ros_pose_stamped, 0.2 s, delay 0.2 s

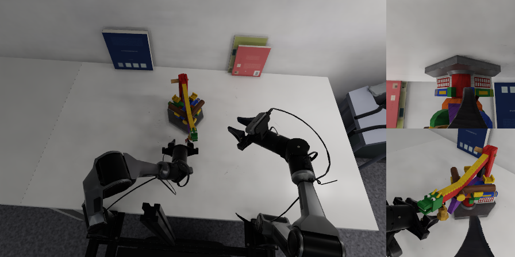R 296 -162 277, 60 71 -37, 77 -63 4, 46. L 320 34 70, 81 4 -59, -5 100 0, 52. Camera -125 -22 948, 51 1 -86, 5 -100 2
right_pose: {position: {x: 0.2958, y: -0.1624, z: 0.2766}, orientation: {x: -0.744, y: -0.364, z: -0.514, w: 0.224}}
right_gripper: {position: 0.0462}
left_pose: {position: {x: 0.3196, y: 0.0339, z: 0.0700}, orientation: {x: -0.019, y: 0.890, z: 0.012, w: 0.455}}
left_gripper: {position: 0.0516}

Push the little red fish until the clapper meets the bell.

right_pose: {position: {x: 0.2958, y: -0.1625, z: 0.2764}, orientation: {x: -0.744, y: -0.365, z: -0.514, w: 0.224}}
left_pose: {position: {x: 0.3162, y: 0.0440, z: 0.0730}, orientation: {x: -0.022, y: 0.891, z: 0.010, w: 0.453}}
left_gripper: {position: 0.0520}
